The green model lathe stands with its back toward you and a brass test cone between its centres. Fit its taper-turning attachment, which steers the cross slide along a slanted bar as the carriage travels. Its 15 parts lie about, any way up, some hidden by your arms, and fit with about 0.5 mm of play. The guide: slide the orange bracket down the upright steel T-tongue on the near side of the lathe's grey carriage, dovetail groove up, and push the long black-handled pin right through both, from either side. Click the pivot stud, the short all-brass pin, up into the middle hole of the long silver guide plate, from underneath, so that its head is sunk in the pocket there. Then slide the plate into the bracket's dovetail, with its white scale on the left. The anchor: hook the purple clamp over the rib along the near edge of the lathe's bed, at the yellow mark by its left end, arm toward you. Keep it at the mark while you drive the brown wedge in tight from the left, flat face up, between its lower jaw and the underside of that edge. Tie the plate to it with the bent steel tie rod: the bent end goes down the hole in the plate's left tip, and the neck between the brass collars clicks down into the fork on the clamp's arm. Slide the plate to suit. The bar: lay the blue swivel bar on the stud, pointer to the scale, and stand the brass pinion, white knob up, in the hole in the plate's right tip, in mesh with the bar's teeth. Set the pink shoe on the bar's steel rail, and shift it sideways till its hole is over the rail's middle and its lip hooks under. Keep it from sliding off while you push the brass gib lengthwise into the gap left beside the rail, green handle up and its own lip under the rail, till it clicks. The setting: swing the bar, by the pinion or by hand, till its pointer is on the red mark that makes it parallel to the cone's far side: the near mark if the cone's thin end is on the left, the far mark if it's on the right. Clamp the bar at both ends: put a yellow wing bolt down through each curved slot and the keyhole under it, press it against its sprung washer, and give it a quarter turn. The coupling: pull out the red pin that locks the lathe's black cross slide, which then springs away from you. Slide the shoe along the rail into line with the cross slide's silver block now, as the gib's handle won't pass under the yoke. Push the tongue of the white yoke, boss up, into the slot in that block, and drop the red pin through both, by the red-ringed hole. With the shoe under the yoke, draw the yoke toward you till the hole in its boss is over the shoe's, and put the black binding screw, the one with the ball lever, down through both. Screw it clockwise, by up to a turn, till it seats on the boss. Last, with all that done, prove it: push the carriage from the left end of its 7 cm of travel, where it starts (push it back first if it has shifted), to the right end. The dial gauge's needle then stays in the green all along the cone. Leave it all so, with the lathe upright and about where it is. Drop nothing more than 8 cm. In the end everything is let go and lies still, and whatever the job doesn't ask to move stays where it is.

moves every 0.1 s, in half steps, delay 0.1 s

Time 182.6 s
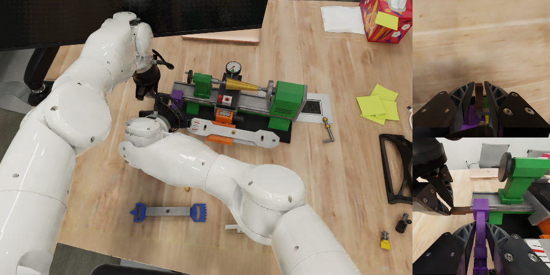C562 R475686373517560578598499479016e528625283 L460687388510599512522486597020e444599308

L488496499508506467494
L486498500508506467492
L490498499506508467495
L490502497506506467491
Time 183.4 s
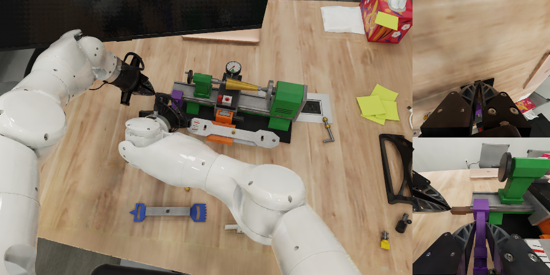C562 R475686373517560578598499479016e528625283 L461686388552583518521467592000e428601305

L488504499
L488504499
L488504499
L492504499
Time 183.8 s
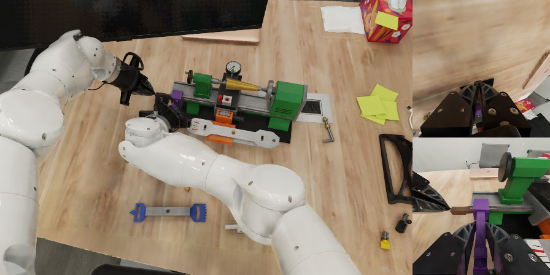C562 R475686373517560578598499479016e528625283 L460686388552583518521467592000e428601305

L494502501
hold
hold
hold
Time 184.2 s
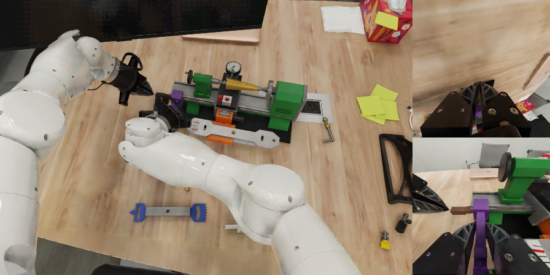C562 R475686373517560578598499479016e528625283 L459686388551584518521467592000e428602305

hold
L506500497
L512502497
L508500499
L506498499
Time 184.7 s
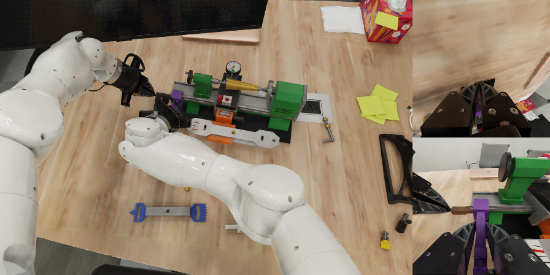C562 R475686373517560578598499479016e528625283 L461686388552584518521467592000e428601305

L508498499
L510498499
L510498499
L510498499
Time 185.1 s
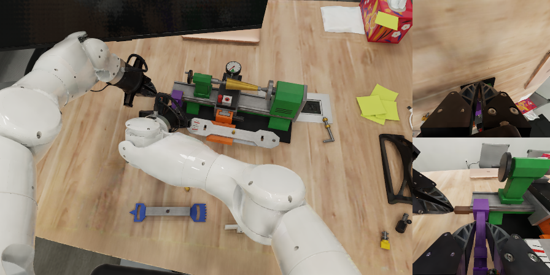C562 R475686373517560578598499479016e528625283 L463686387551584518521467592000e427600306

L512498499
L516498496
L520496496
L524496495
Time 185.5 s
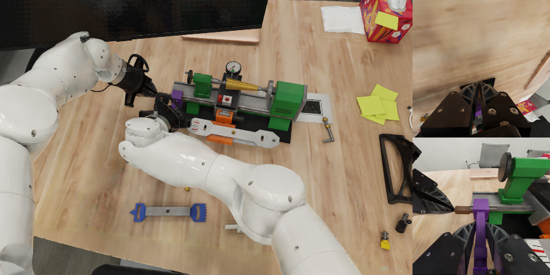C562 R475686373517560578598499479016e528625283 L463686387550584519520467592000e426598306

L500500500500500500500
L500500500
hold
hold
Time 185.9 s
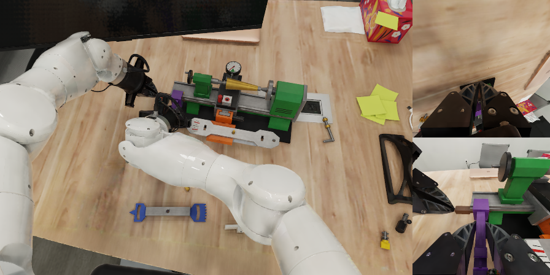C562 R476686373517560578598499479016e528625283 L463686387550585519520467592000e426598306

hold
R498498500 L506500499
R496498500 L508500499
R494498501 L510498499
R490496501500498502490 L514498496
R490496499 L516498496
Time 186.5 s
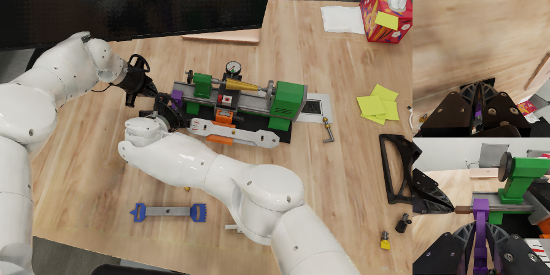C562 R475686373517561578598499479016e528625283 L463687387549585519520468592000e426598306

R488496499 L518496496500502496500
R488496501 L516496496
R488496501 L516496496
R488496499 L516496498
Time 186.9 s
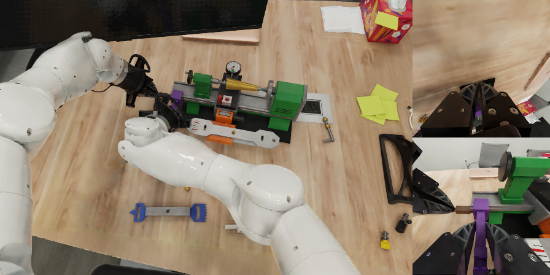C562 R475686373517561578598499479016e528625283 L463687387549585519520468593000e426597306

R488494499 L516496498
R488494501 L516496498
R488494501 L516496498
R488494499 L516496498
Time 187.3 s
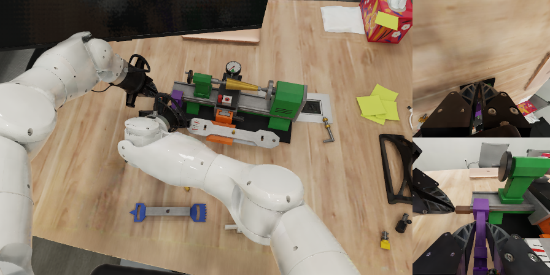C562 R475686373518561577598499479016e528625283 L463687387549585519520468593000e426597306

R488494499 L516496498
R486494500502496502490 L520496496
R482494500502494504490 L526496495500504496500
R480494500502494504490 L530496494499504494500
R476492499502494504490 L534496494499506494500
R474492499502494504490 L537494493499506494500
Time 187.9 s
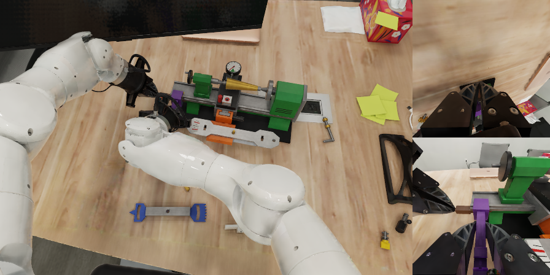C562 R475686373517561578598500479016e528625283 L464687387549585519520468593000e426597306

R472492499502494504490 L541494491501504494500
R472492499502494504490 L541494491501504492500
R472492499502494504490 L541494491499506492500
R471492497502494504490 L539494491499506492500
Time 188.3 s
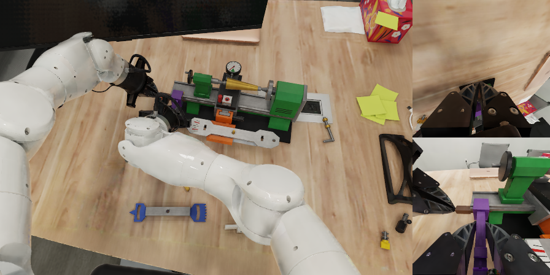C562 R475686373517561578598499479016e528625283 L464687387549585520519467592000e426597306

R471492497502494504490 L539494491499506492500
R471492497502494504490 L539494491499506492500
R471492497502494504490 L539494491499506492500
R471492497502494504490 L539494491499506492500
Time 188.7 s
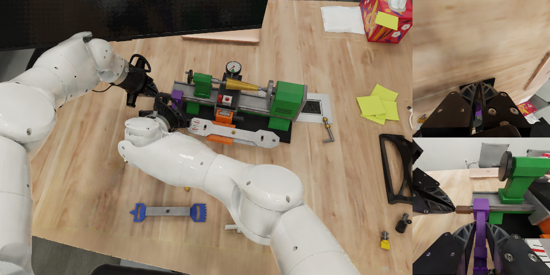C562 R475686373517561578598499479016e527625283 L464687387549585520520467592000e426597306

R471492497502492504490 L539494491499506492500
R471492497502492504490 L541494491499506492500
R471492497502494504490 L543494491499506492500
R473492497502494504490 L543494489499506492500
R473492497502494504490 L545494488499506492500
R473492497502494504490 L545494488499506492500
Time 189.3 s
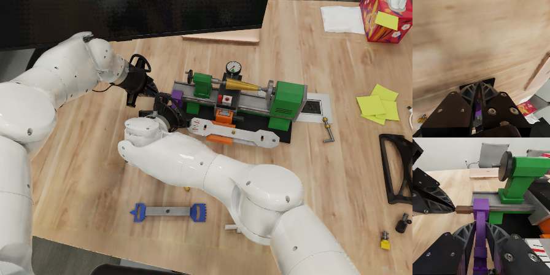C562 R475686373518560578598499479016e527625283 L464687387549585520520468593000e426597306

R473492497502494504490 L547494488499506492500
R473492497502494504490 L547494488499508492500
R473492497502494504490 L547494488499508490500
R473492497502494504490 L547494488499508490500
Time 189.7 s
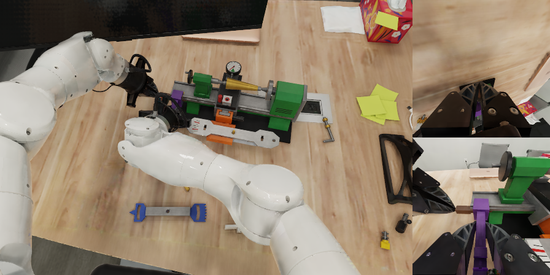C562 R475686373518560578598499479016e527625283 L464687387548585520520468593000e426597306

R473492497500494504490 L547494488499506492500
R473492497500494504490 L547494488499506492500
R473492497502494504490 L547494488499506490500
R473492497502494504490 L547494488499508490500
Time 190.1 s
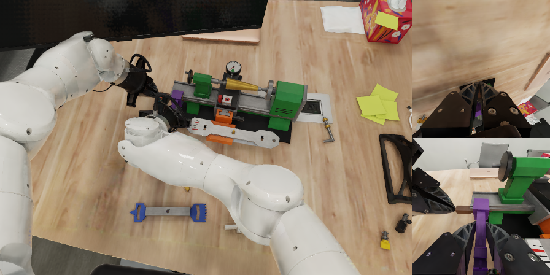C562 R475686373518561578598499479016e527625283 L464687387548585520520468593000e426597306

R473492497502494504490 L547494488499508490500
R473492497502494504490 L545494488499506492500
R473492497502494504490 L545494488499506492500
R473492497502494504490 L547494488499506490500
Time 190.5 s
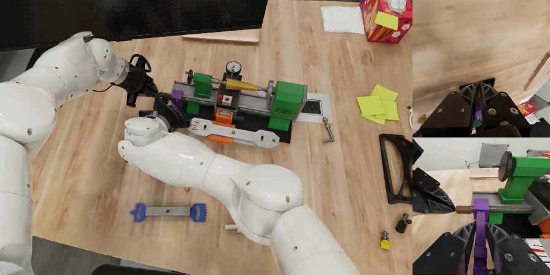C562 R475686373518561578598499479016e527625283 L464687387548585520520468593000e426597306

R473492497502494504490 L547494488499506490500
R473492497502494504490 L547494488499506490500
R479492496502496504490 L535494492499506492500
R484494498 L523496493499506494500
R490496497500498502490 L516496496499504494500
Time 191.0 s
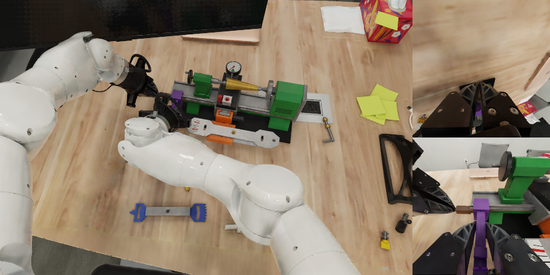C562 R475686373517560578598500479016e528625283 L464687387549585519520467592000e426597306

R494496499 L508498499
R494496499500498500514 L502498500500502498500
R494496499500498500509 L496500502
R491488493502500500507 L486490500500500500514
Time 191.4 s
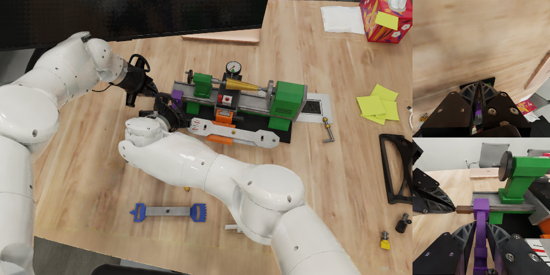C562 R475686373517561578598500479022e528625283 L464686387550584519520467592000e427598306

R494482487 L478482499500500500513
R494476481 L472478501500500500524
R498476482 L478480501500500500515
R498476484 L480484502502498502508
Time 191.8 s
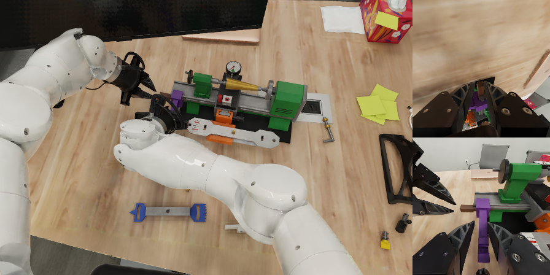C562 R474683370517560578598500479025e529625284 L460684387551584518521468592022e424597305

R499480488 L484486502
R501486492 L488490499
R501488492 L490492501500500500514
R503488492 L488492501500500500514
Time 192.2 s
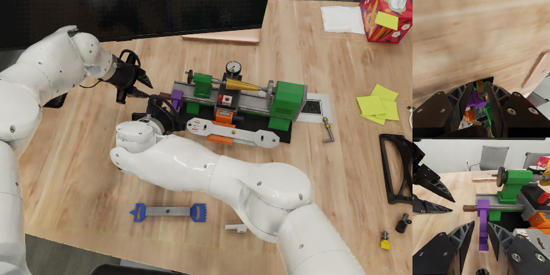C562 R473680367516560578598500479025e531625284 L458681387550584519521467592029e422594305

R501488492 L488492501500500500508
R503488494 L490492501
R503492496 L492494503
R504496500 L494494503
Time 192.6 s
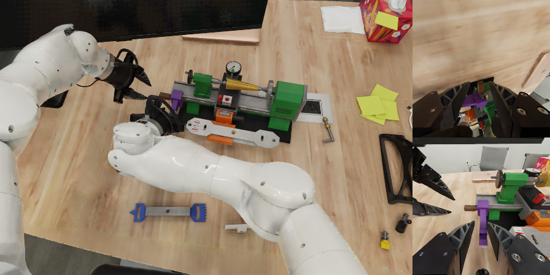C562 R472678365516560578598500480025e532625284 L457681386551584518521468592039e421594305

R504498501 L496496502
R504498501 L496498502
R504498501
R504498501
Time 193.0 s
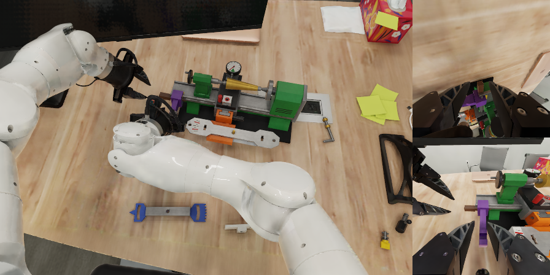C562 R472678365516560578598500480025e532625284 L456680387551584518521467592039e421594305

hold
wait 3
R500488496
R499478490
R513468476498498500500
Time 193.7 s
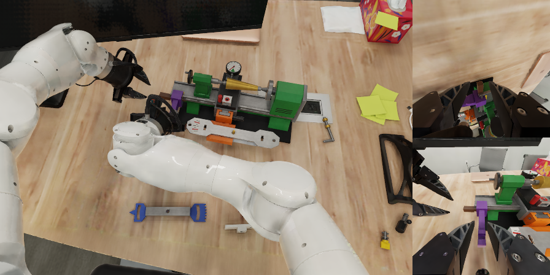C562 R473676364517560578598500479025e534625285 L456680387550584518521467592039e421594305

R532462462496496500500
R575474455494494501500
R609490450492492501500
R636506457490492501500
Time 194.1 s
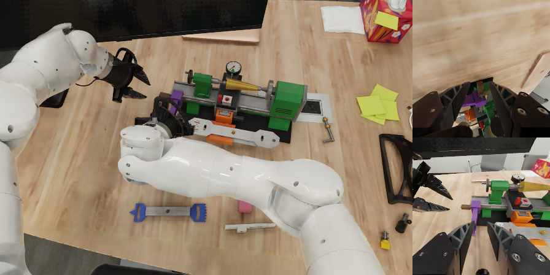C562 R481669356513563577599500484025e547625285 L456680387550584518521467592039e421594305

R642512462488490501500
R647514470488492499495e648496440
R650514476488492499495e638488427
R648524478486492500500
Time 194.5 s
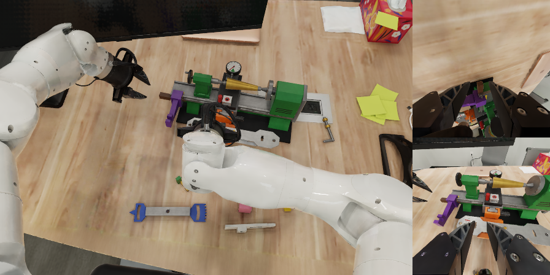C562 R506670349505568573600501493022e576623277 L456680387550584518521467592039e421594305

R653524483488492499500
R652522489488492499500
R654522491488494499500
R653520499488494499500
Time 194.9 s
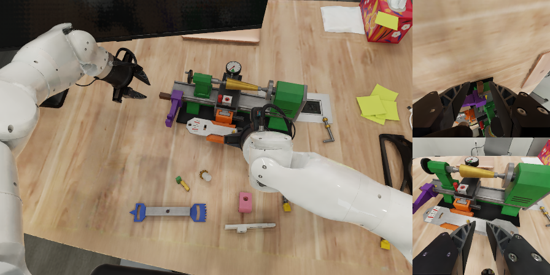C562 R532674346497575566600502502021e598616261 L456680387550584518521467592039e421594305

R654520503488494497500
R655522511490494497500e540466435
R651522516490494499500e528474448
R647536514488494499500
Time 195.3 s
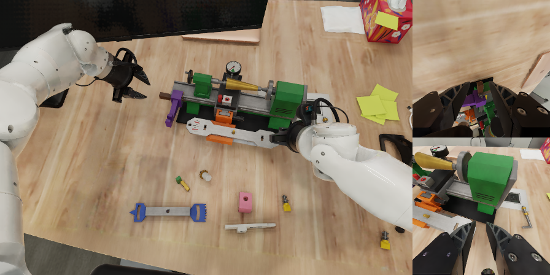C562 R559677347491580560599503510021e608607248 L456680387550584518521467592039e421594305

R641534519488494499500
R632530528490494499500
R623528535492496499500
R593526537494496501500
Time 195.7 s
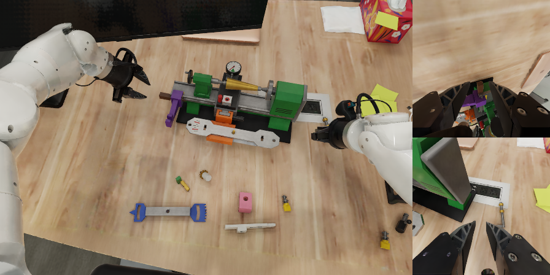C562 R586684351487584553599505516021e610604246 L456680387550584518521467592039e421594305

R567522538496496500500
R538516530
R519510524
R501504512
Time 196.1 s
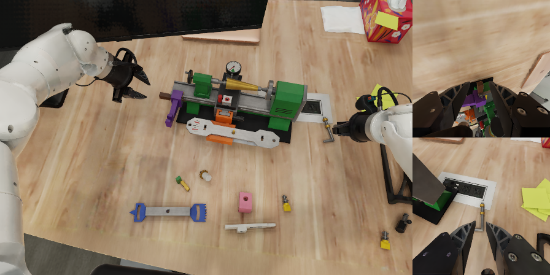C562 R599688357486585550598505518021e607605252 L456680387550584518521467592039e421594305

R497502504
R496502502
R496502500
R496502500
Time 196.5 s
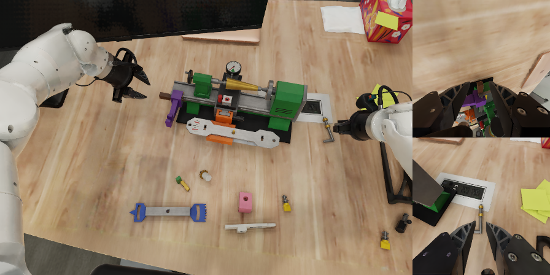C562 R600688358486585550598505518021e607606253 L456680387550584518521467592039e421594305

R496502500
R496502500
hold
hold
hold
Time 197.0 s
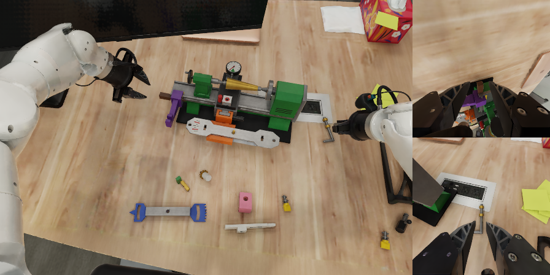C562 R599689358486585550598505518021e607606253 L456680387550584518521467592039e421594305

R498510502
R499518504
R497534504498498498500
R497542504
R494532503
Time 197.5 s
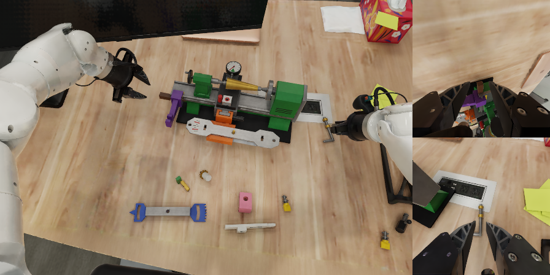C562 R600692360486585550598504519021e605607255 L456680387550584518521467592039e421594305

R496526500
R498524502
R496526502
R496520502
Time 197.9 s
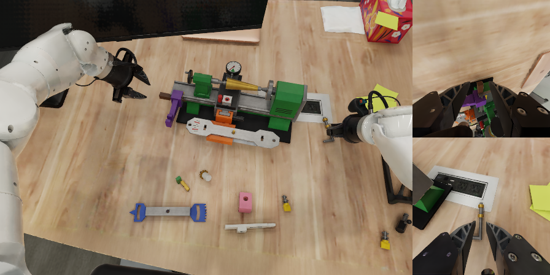C562 R599697360486586550598504519021e603609257 L456680387550584518521467592039e421594305

R496516500
R498516500
R498518500
R500514500
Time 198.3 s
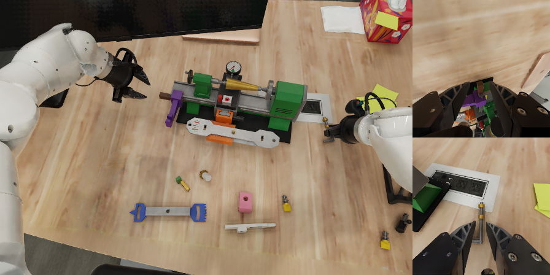C562 R599700361486586550598504519021e602611259 L456680387550584518521467592039e421594305

R500510498
R500510500
R500508498498500500480
R498506498498500500480
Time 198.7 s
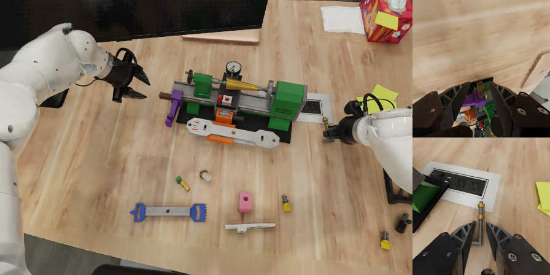C562 R599701362486586550598505519014e601611260 L456680387550584518521467592039e421594305

R500504498498500500493
R500502498498500500494
R500502496498500500494
R500504496
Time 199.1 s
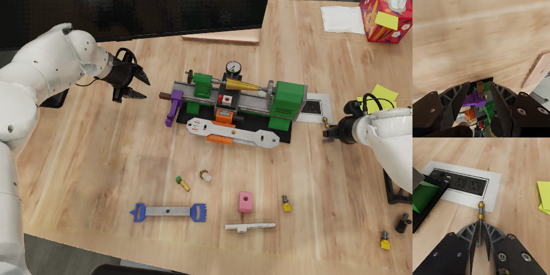C562 R599702362486586549598505519008e601611260 L456680387550584518521467592039e421594305

R500502498
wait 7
R500490498
R500478498
R501452490503498496493
R500426486505496491494
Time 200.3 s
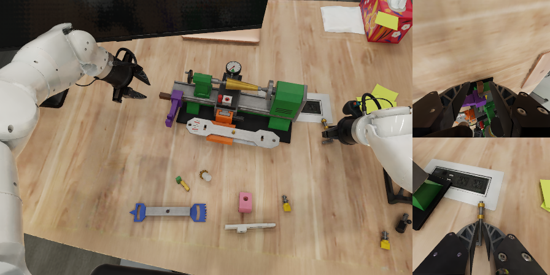C562 R597700360486587547598505520008e602610259 L456680387550584518521467592039e421594305

R475422463509484479493
R453426445516474466493
R424440443517468460493
R415448450519466457493
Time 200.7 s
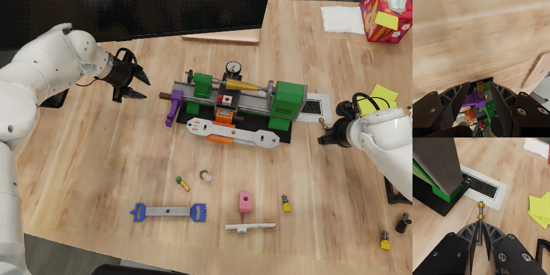C562 R589687352496586552593484533008e609604249 L456680387550584518521467592039e421594305

R399454464521464459493
R394458473523464459493
R385464482526464463493
R376466489528464466493
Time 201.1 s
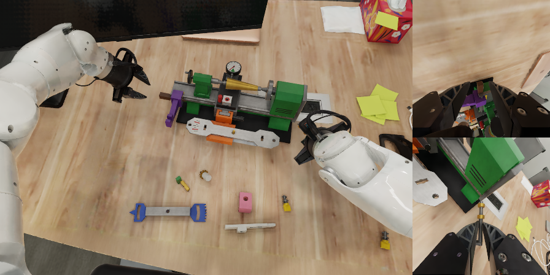C562 R571679345508576564572451549008e610604246 L456680387550584518521467592039e421594305

R373470495530464468493
R367472498531464470493
R365474502531464474493
R362476507533464476493
